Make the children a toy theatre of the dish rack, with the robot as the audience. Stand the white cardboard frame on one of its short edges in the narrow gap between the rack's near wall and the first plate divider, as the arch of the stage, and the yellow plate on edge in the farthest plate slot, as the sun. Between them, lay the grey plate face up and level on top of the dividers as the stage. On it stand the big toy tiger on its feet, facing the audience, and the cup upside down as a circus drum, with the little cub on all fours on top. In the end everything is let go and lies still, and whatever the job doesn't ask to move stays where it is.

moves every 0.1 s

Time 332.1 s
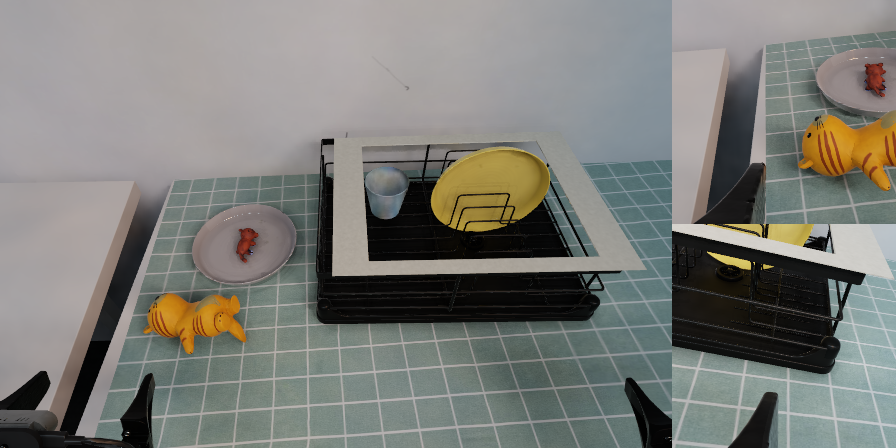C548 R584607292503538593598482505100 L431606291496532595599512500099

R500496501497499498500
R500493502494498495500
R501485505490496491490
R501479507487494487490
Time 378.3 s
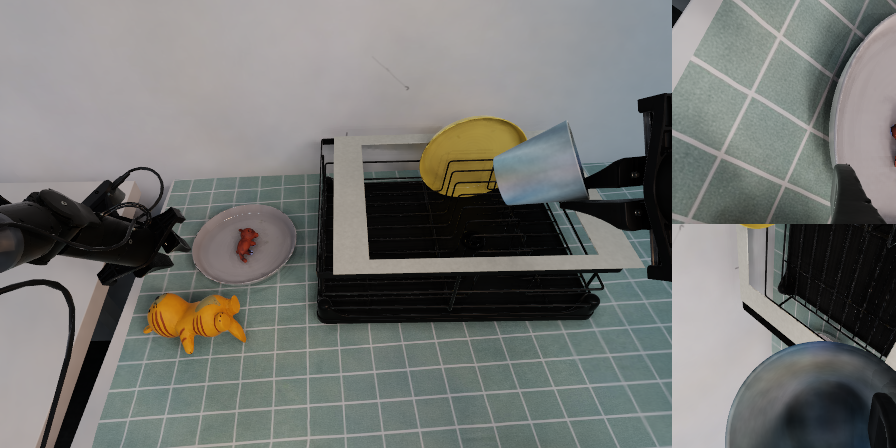C548 R553571322453563562503571430009 L432624349523585548576454545028

R499495488499502507500
R499495490499502506500
R498496493500501504500
R497497495500501504500
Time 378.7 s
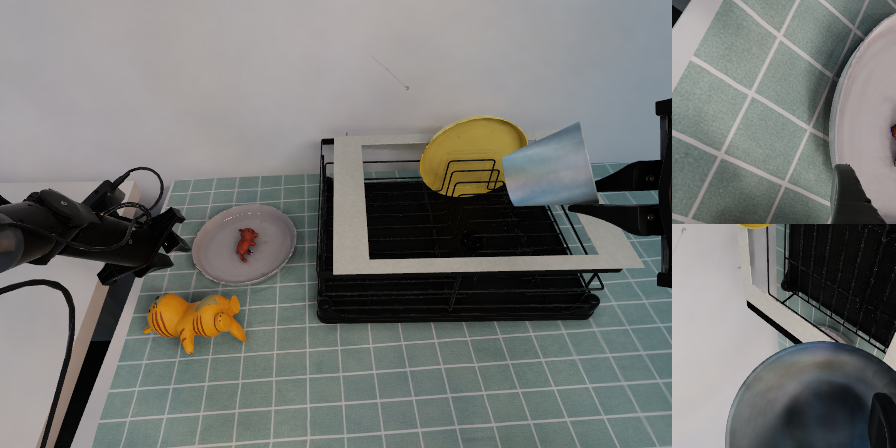C548 R554570320452562563499571430009 L432624349523585548576454545028

R496498495500500503500
R496497496
R497497497
R497497497
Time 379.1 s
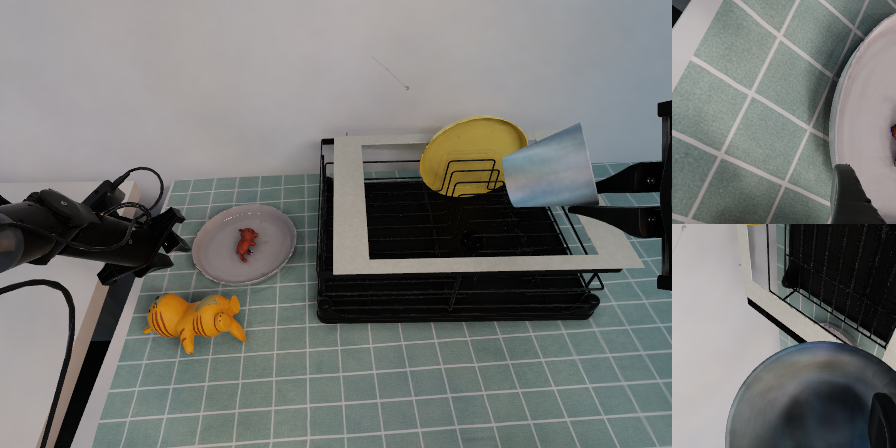C548 R553570319451561563498571430009 L432624349523585548576454545028

R498499498
hold
hold
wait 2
L502509504
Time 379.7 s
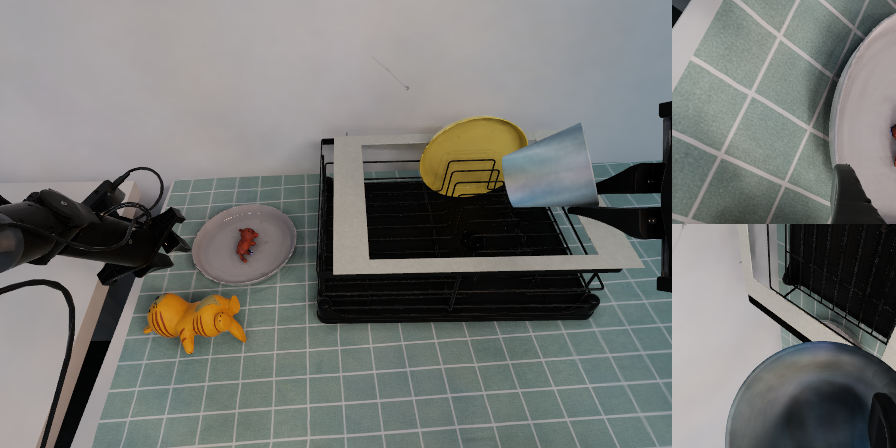C548 R553569319451560563497571430009 L432624349523585548576454545028

L504517507
L505523511
L505524512
L505520511
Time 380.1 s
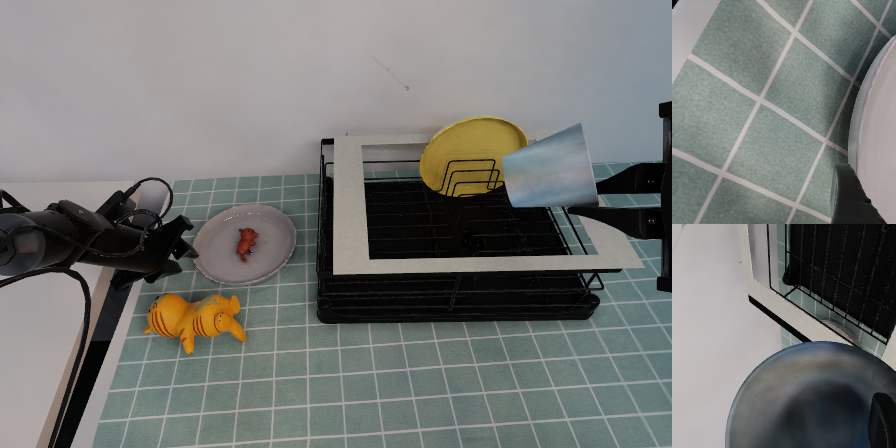C548 R553569319451560563497571430009 L432631351523585547575454547028

L504516510502501502495
L503513509502501502495
L503510509
L502507507
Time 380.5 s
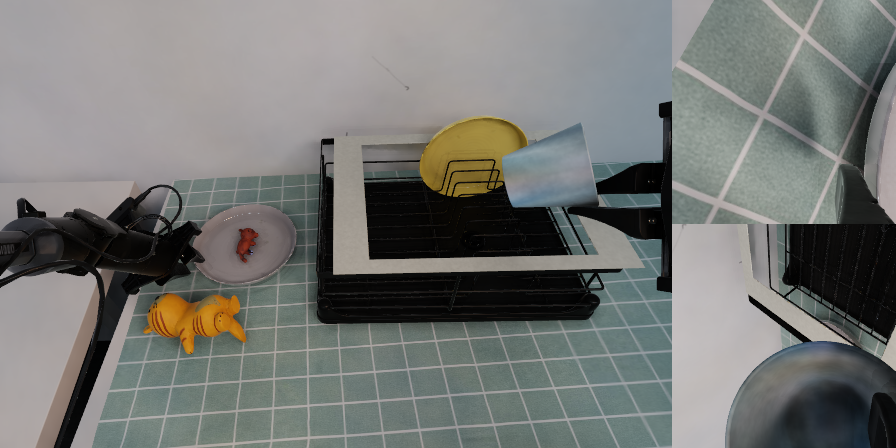C548 R553569319451560563497571430009 L433637353523585547575454547024

L502506506
L502506506
L502507506
L502507506
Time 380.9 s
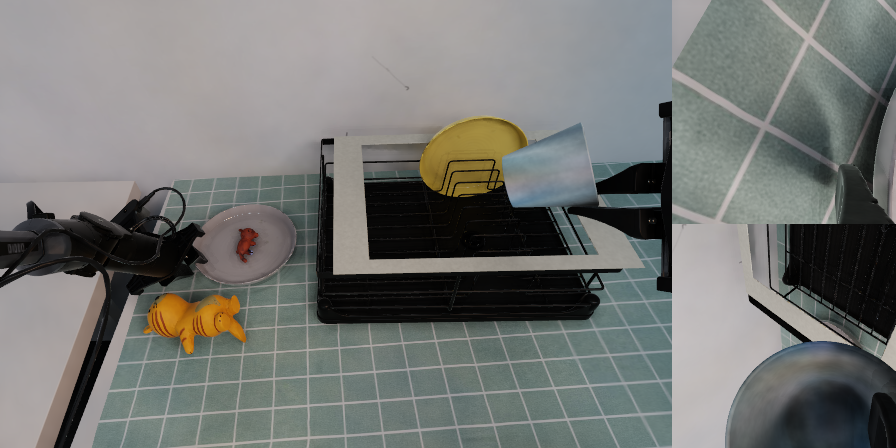C548 R553569319451560563497571430009 L433639354523585547575453547024

L502505505
L502502503
L501500503
L501499502
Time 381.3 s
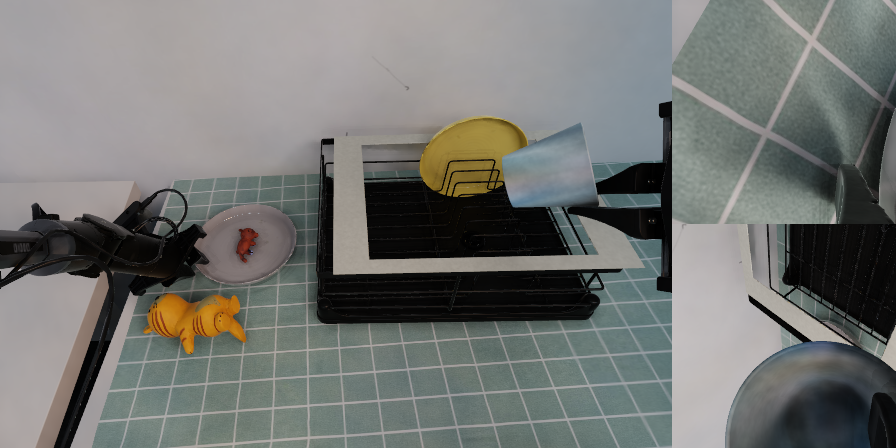C548 R553569319451560563497571430009 L434640355523585548575453547024

L501499502
L501499502501501502492
L501499501501501501492
L501499501500500501487
L500500500500500501489
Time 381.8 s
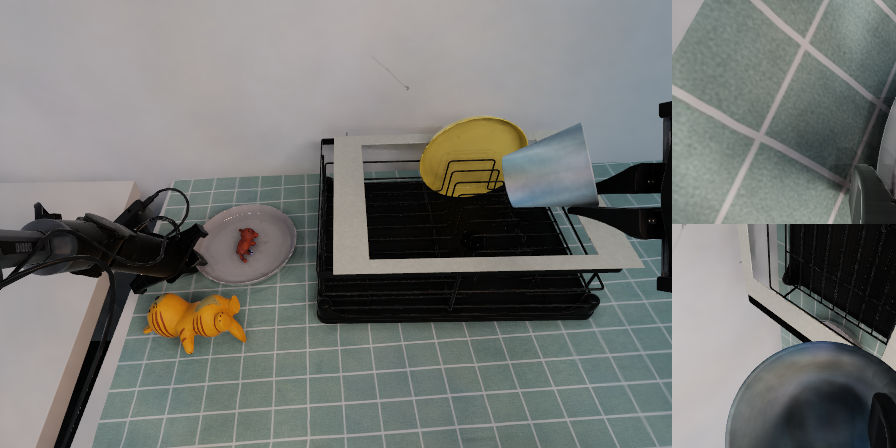C548 R553569319451560563497571430009 L434640355522585548576454546008

L500500500500500500492
L500500500500500500495
hold
hold
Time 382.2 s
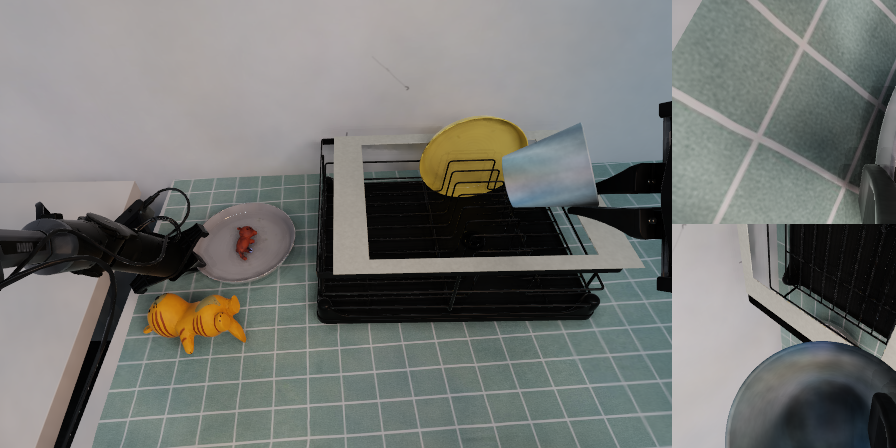C548 R553569319451560563497571430009 L434640355522585548576454546003

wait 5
L500492500
L500484500
L500468500
L501453500
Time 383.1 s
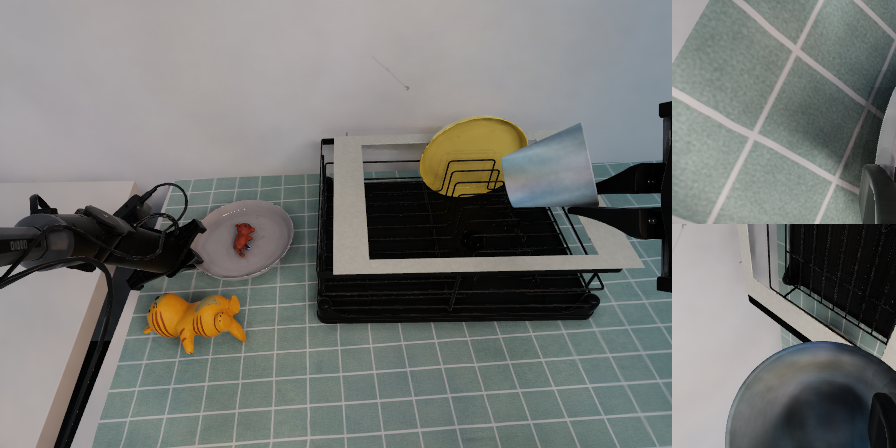C548 R553569319451560563497571430009 L434636355521585548576455546002

L501441500
L501437499
L501436498
L501436497
